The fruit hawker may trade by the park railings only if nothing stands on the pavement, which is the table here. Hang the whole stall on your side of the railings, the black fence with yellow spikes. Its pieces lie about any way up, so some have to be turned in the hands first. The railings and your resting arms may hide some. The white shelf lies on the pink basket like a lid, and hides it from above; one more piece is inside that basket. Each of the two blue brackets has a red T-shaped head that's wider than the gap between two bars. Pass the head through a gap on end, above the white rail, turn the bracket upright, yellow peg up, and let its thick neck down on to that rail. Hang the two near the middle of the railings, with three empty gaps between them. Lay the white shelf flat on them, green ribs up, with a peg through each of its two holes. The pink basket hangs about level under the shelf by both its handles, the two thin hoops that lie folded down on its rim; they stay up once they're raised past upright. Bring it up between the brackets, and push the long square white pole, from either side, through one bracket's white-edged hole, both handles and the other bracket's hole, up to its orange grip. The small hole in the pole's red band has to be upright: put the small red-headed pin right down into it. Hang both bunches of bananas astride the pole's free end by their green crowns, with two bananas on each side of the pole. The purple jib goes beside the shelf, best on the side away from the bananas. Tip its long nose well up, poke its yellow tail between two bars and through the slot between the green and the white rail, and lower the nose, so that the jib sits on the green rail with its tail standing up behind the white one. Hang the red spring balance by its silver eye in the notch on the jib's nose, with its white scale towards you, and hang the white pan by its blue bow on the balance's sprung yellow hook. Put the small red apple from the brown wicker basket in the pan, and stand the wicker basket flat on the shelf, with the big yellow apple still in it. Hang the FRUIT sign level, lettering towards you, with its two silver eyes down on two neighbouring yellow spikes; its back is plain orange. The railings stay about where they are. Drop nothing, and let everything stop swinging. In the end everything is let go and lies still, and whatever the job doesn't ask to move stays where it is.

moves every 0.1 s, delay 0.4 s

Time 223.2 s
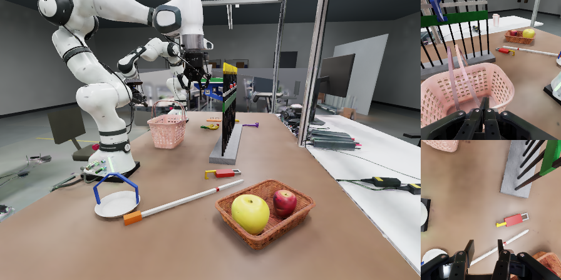C519 R484528457501600506600498504040e364447470 L396551568572551453445500417000e409454682

R489538467496517500500
R490531474497513500500
R490533473497513500500
R491535472497514500500
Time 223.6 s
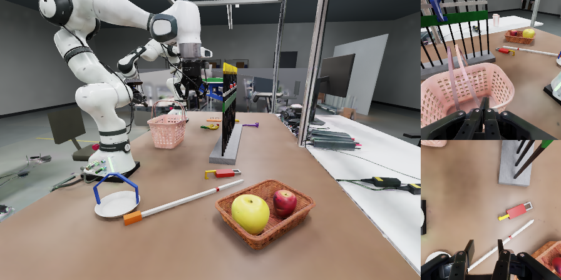C519 R482536449502600505600498492040e365447471 L396551568572551453445500416000e409454682

R490540468497516501500
R491532475497513501500
R491534474498513501500
R492535472497514501500
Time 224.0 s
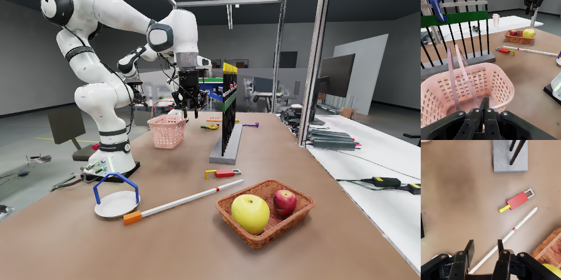C519 R481545441503600504597498478040e367447472 L396551568572551453445500416000e409454682

R490540468497516501500
R491533475497513501500
R490534475498513501500
R490536474497515501500
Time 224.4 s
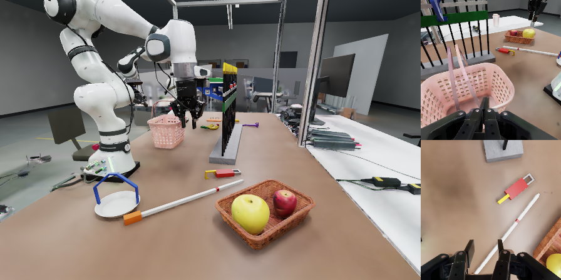C519 R479554434502600503594499465040e371445471 L396551568572551453445500416000e409454682

R489540470497517501500
R490532477497513501500
R490534477498513502500
R490536475498514502500
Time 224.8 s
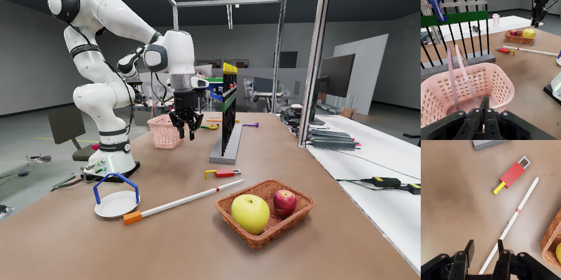C519 R478563426502600503588499453040e377444469 L396551568572551453445500417000e408454682

R489541471498516502500
R490533478498512501500
R489535478498513501500
R489536477498514501500
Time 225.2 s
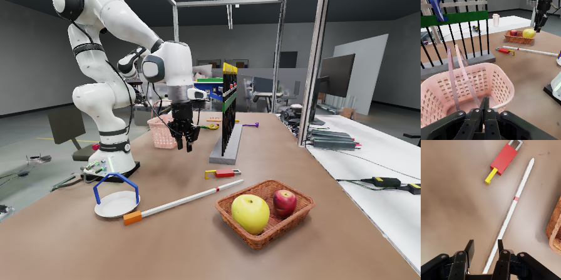C519 R476571419501600502581500442040e385443466 L396551568572551453445500417000e408454682

R488538475497515502500
R489532480498512502500
R491530483498511502500
R493525485498510501500
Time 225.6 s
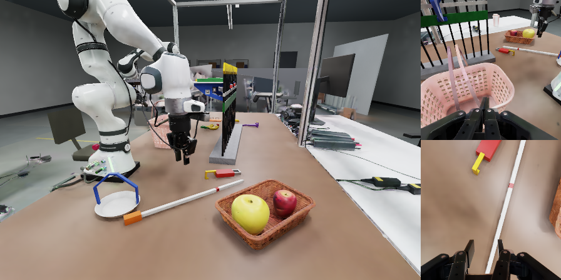C519 R474580412501600501573500431040e393443461 L396551568572551453445500417000e408454682

R495522485498509501500
R495519486498508501500
R496516487498507500500
R497514489498506500500
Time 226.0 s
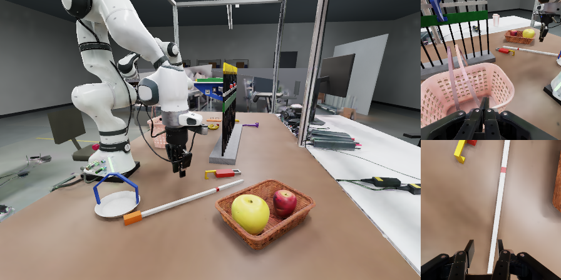C519 R472589407499600501564501423040e400443455 L396551568572551453445500417000e408454682

R497512491498505500500
R497511492498505501500
R497510492498505501500
R497510492499504501500
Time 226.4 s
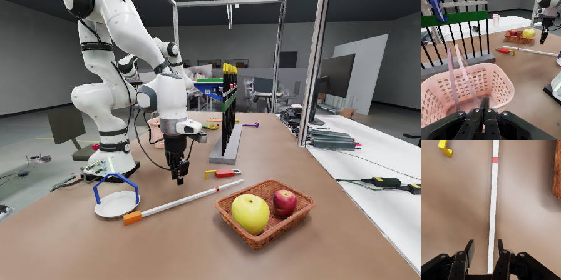C519 R471593404499600501559501419040e403444452 L396551568572551453445500417000e408454682

R498508493499503500500
R498506495
R498504497
R499503498
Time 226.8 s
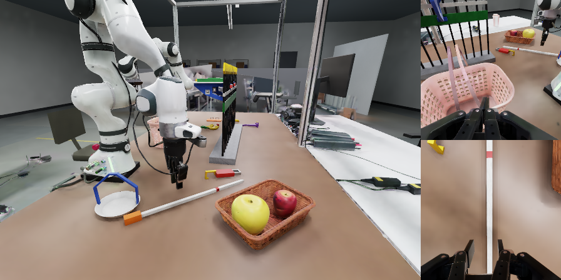C519 R470596402498600500555501417040e406445449 L396551568572551453445500417000e408454682

R499502498
R499502498
R498502499
R498501499
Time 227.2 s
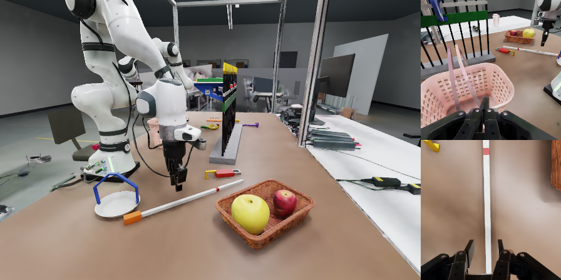C519 R470597401498600501555502416040e407445448 L396551568572551453445500417000e408454682

R497501500
R498500501
R498500501
R498500502
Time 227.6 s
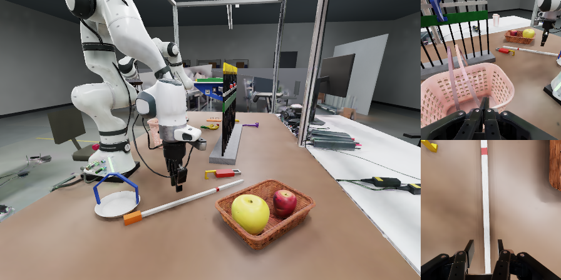C519 R470598401499600500554501416040e407445448 L396551568572551453445500417000e408454682

R498500502
R498500501
hold
hold
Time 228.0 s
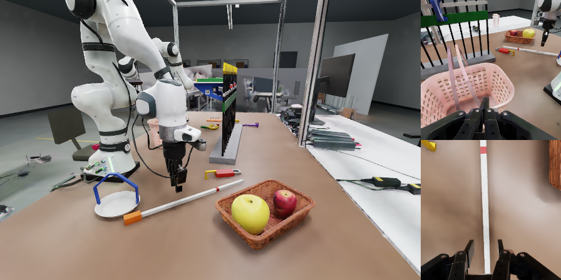C519 R470598400498600500554500416040e407445448 L396551568572551453445500417000e408454682

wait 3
R505506504
R510514507
R513522509
R515529511
R513531510
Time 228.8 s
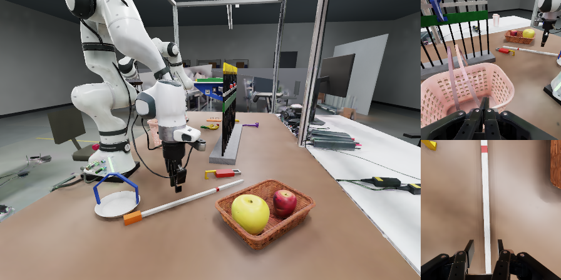C519 R470598401498600500554500416040e408446447 L396551568572551453445500416000e408454682

R511530507
R510527503
R509525500
R509523499
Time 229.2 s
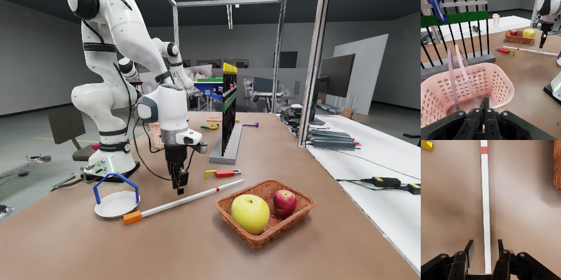C519 R472603403499600499554499416040e412447445 L396551568572551453445500416000e408454682

R508522498
R508517498
R508512498
R508508498
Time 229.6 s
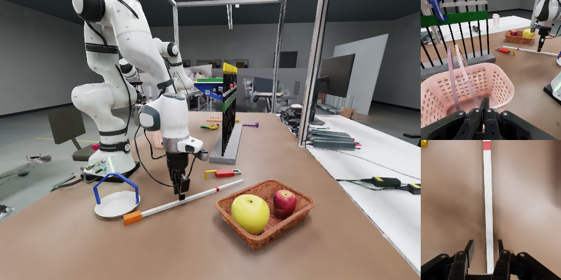C519 R472610404499600499554500416040e417450441 L396551568572551453445500416000e408454682

R508505498
R507504498
R506504498
R504503499500500501460
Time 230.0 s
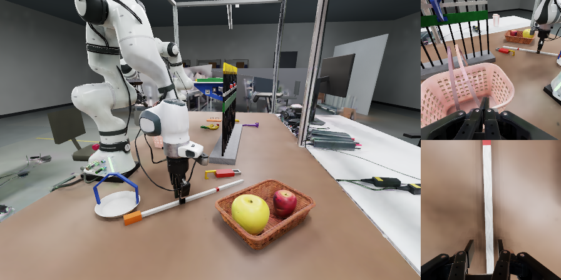C519 R472613404499600499554500416040e420451439 L396551568572551453445500416000e408454682

R501502499500500501460
R500501500500500501464
R499500501500500501474
R498499501501500501484
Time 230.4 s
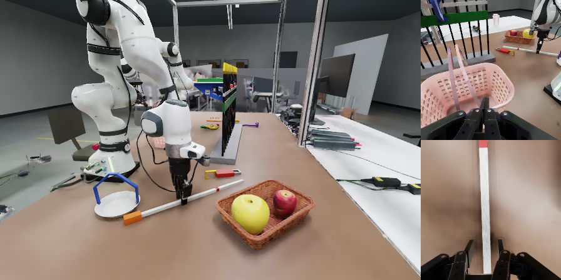C519 R474614404499600499554500416036e421452438 L396551568572551453445500416000e408454682

R498499501501500501488
R498499501501500501488
R498499501501500501488
R498499501
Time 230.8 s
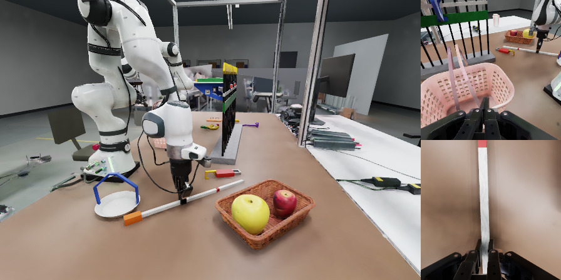C519 R474614403499600499554500416012e422453438 L396551568572551453445500416000e408454682

R498499501
hold
hold
R499492501
R499484501
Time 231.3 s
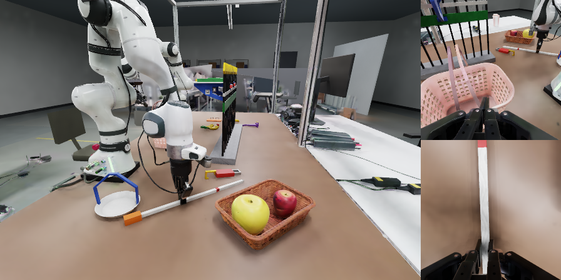C519 R474614403498600499554501416012e422453438 L396551568572551453445500416000e408454682

R500467501
R502450500
R502455500
R501466500
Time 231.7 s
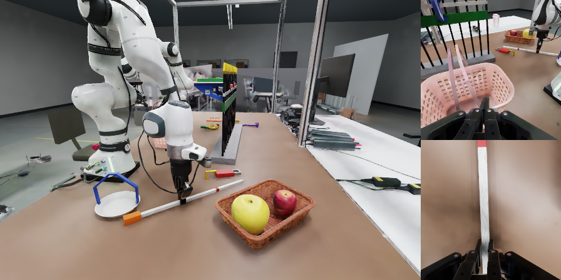C519 R474614403497600500554501416012e422452439 L396551568572551453445500416000e408454682

R499482502
R496493503
R496498504
R497498503
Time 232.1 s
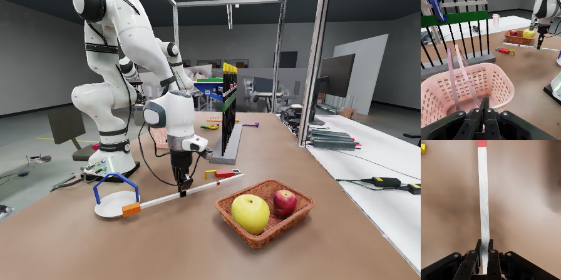C519 R475603403496600500553502415012e415449443 L396551568572551453445500416000e408454682

R499497501
R501497500
R502498499
R502499499
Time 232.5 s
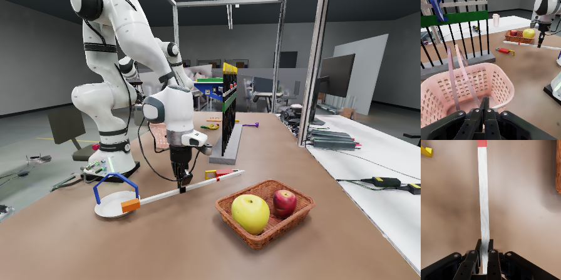C519 R474602404496600500554502416012e413447445 L396551568572551453445500416000e408454682

R502500499
R502501499
R502502499
R501502499
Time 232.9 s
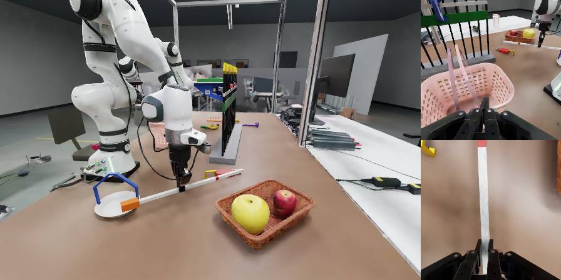C519 R474601404497600500554502416012e412447446 L396550568572551453445500416000e408454682

hold
hold
hold
hold
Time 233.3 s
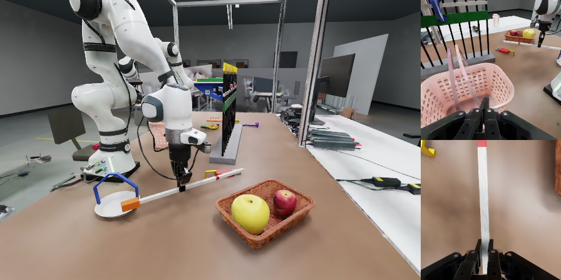C519 R474601404498600500554501416012e411447446 L396550568572551453445500417000e408454682

hold
R490481497500499500490
R479460494500498500490
R468440496500497500490
R459425501500496501490
R466439505500497501490
R464439513500497500490
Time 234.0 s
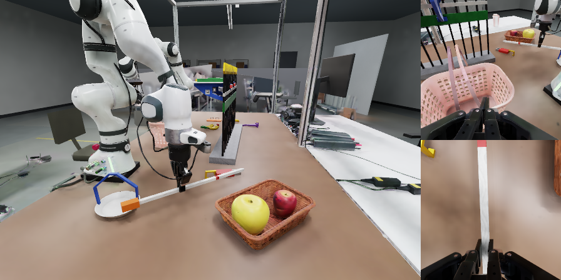C519 R473599403498600500555501416012e408446448 L396550568572551453445500417000e408454682

R460439518501497501490
R456434522501496501490
R455429525501496500490
R455427530500496500490
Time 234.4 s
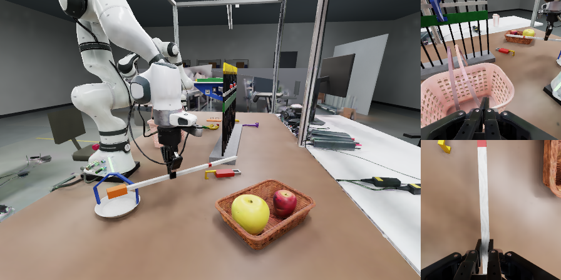C519 R465582401498600499557500418012e392443460 L396550568572551453445500417000e408454682

R455428534500496500490
R457430539500496499490
R459433542500495499490e422554549
R462435547500495499490e428556539
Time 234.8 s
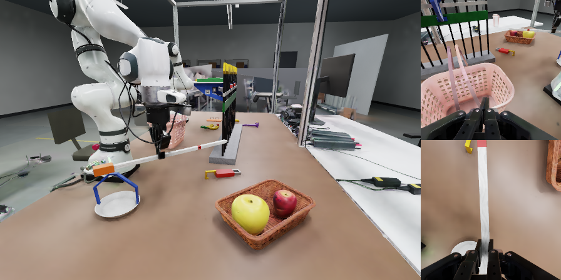C519 R455564406497600500560502420012e373446475 L396550568572551453445500417000e408454682

R466437551500495499490
R469437553500495499490
R472436554500496499490
R476437557500496500490
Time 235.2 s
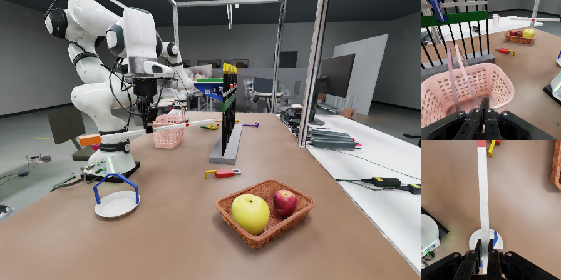C519 R445547414496600500563502422012e355456488 L396550568572551453445500417000e408454682

R478439559
R482441561500498501490
R484443563500498502490e479517490
R487445564501497502490e484509486
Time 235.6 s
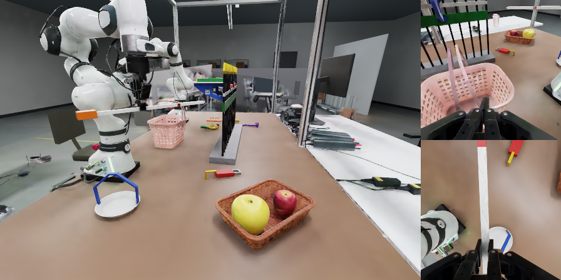C519 R437528431498600500569501427012e339472496 L396550568572551453445500417000e408454682

R490446566501497502490
R492452560501498502490
R494458553501499503490
R495463547501499503490
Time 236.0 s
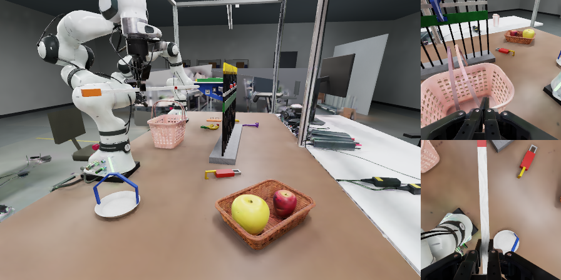C519 R434515446499600499572500430012e333479498 L396550568572551453445500417000e408454682

R495472533501500504490
R496473533501500504490
R498472537501500504490
R500470543501500504490e508478485
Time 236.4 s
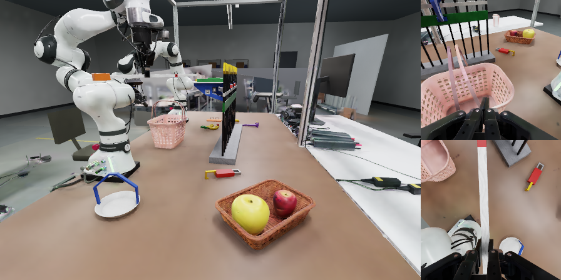C519 R434504464500600500575500434012e330481496 L396550568572551453445500417000e408454682

R499473534501500504490e507479485
R500474535501500505490
R501474537501499505490
R503472543501499505490
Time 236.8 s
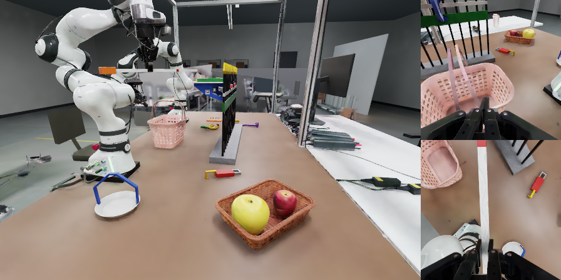C519 R435498474501600500577499436012e331480496 L396550568572551453445500417000e408454682

R501475534500500505490
R502475535500500505490
R504475537500500504490
R506474542501499504490
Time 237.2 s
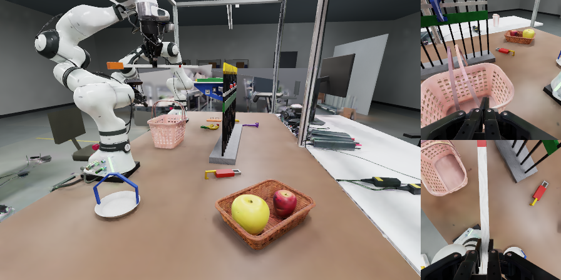C519 R437493486501600500579499439012e333477495 L396550568572551453445500417000e408454682

R503478533500500504490e517476489
R505478533500500505490e519475489
R507478536500499505490
R510477542501499504490
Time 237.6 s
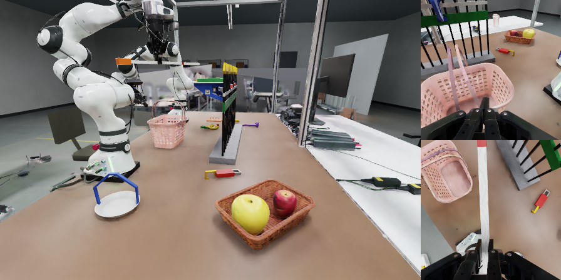C519 R440489497501600500581499442012e336473495 L396550568572551453445500417000e408454682

R507479533500499504490
R510480533500499503490
R513480535
R517479541500499502490
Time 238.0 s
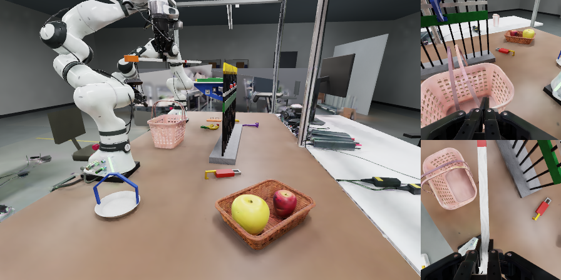C519 R444486508500600500583500444012e340469495 L396550568572551453445500417000e408454682

R515481532
R518482532500499502490e531476494
R521482534500499501490e533476493
R524482540500499501490
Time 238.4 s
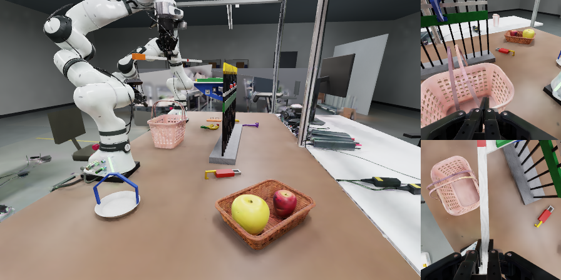C519 R447484518499600500585501448012e345465494 L396550568572551453445500417000e408454682

R519483532
R520484533501499501490
R523484534501499501490
R526485539501498501490
